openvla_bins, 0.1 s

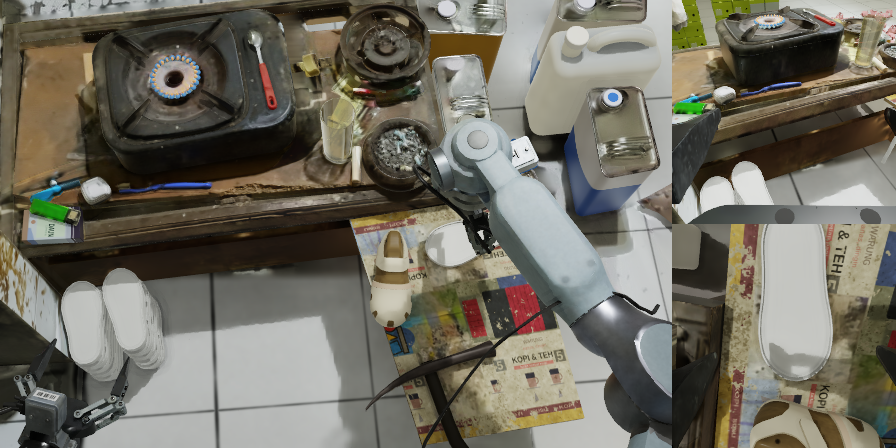R 209 0 1403, 9 31 95, 35 88 -32, 101. L -323 164 1146, 23 -77 60, 97 22 -10, 101. Camera 1405, 0 -36 -93

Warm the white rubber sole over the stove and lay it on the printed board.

130 129 135 128 128 128 255 132 128 130 129 127 130 222
